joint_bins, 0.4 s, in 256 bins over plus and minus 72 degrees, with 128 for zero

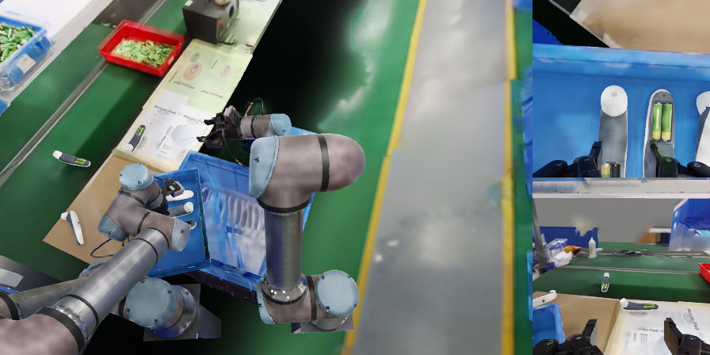R joints 92 -62 117 -184 -28 133, 565 143 291, 26 89 -37, 96 -28 0, 70. L joints 69 -111 149 -128 -89 58, 286 276 161, 0 1 -100, 98 21 0, 49. Camera -127 -50 1181, 49 -2 -87, -5 -100 0

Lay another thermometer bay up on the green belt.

128 128 128 128 128 128 205 147 156 100 128 128 122 174
